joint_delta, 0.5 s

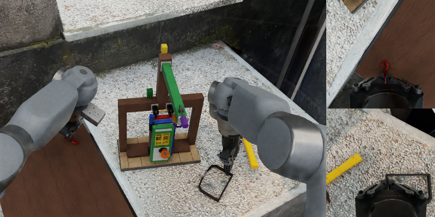R joints -132 -83 41 54 -94 38 61, 608 -297 11, -10 -14 -99, -82 57 0, 5. L joints 151 82 -80 -33 -18 -3 67, 751 195 11, 26 19 -95, -86 50 -14, 4. Camera 2 3 869, 71 -10 -69, -7 -100 7

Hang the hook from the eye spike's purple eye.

R510498499500495501511495 L482496495491497501512496
